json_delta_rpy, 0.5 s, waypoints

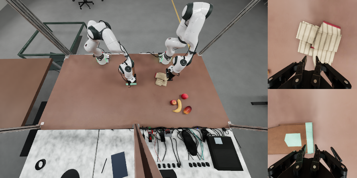R 420 -70 47, 0 -1 -100, 100 2 0, 38. L 371 485 81, -1 0 -100, -100 4 1, 39. Camera 877 -12 1040, -35 1 -94, 1 100 0

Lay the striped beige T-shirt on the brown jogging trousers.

{"right": {"position": {"x": 2.6, "y": 2.4, "z": -20.6}}, "left": {"grip": 0.42}}
